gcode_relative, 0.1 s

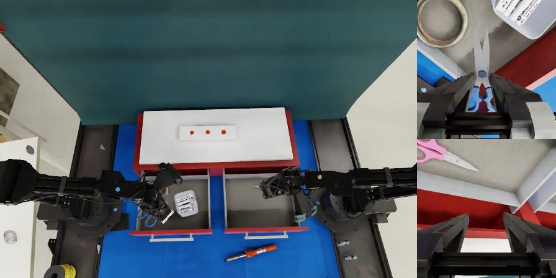R 58 -182 145, 19 34 -92, -45 86 22, 41. L -12 209 148, 0 -2 -100, -67 -75 2, 17. Camera -158 30 1012, 41 0 -91, -2 -100 0

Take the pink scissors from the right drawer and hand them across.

T1 G91 G1 X1.8 Y-3.0 Z-10.0 A-2.5 B-0.5 C2.9 S41.0
T2 G91 G1 X0.0 Y0.9 Z-12.2 A0.1 B0.0 C0.2 S2.8
